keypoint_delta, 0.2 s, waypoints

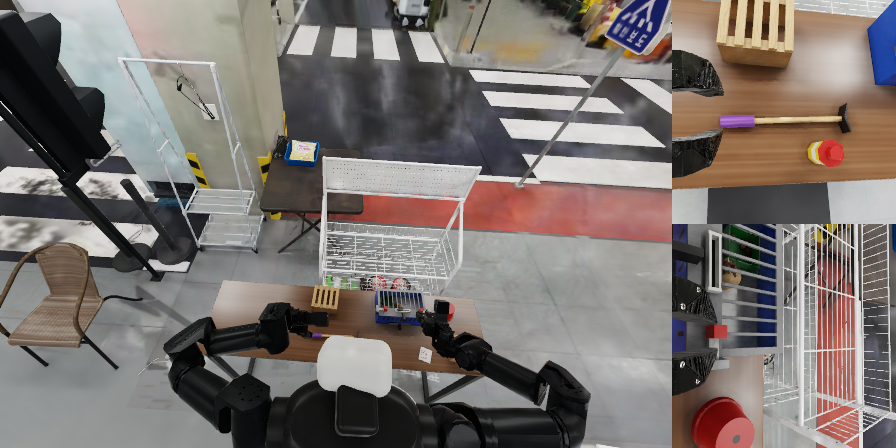R 422 1168 480, 3 71 70, 100 1 -5, 24. L -64 1156 404, 27 94 19, -4 21 -98, 34. Camera 1303, 3 77 64, 100 -3 0

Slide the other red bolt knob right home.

R497488498497501501506500500 L500500500500501496500499505
